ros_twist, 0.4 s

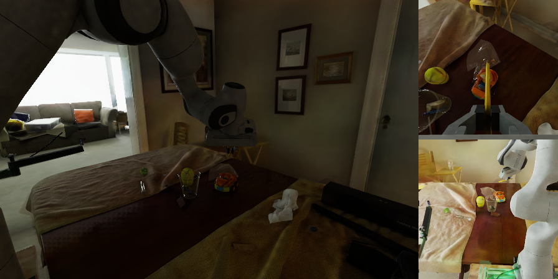R 710 115 207, 25 27 -93, 72 -69 -1, 7. Camera 117 -427 480, 64 72 -27, 75 -66 0

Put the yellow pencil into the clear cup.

twist: {linear: {x: -0.143, y: 0.065, z: 0.153}, angular: {x: -0.37, y: 0.41, z: -0.17}}
gripper: {position: 0.004}
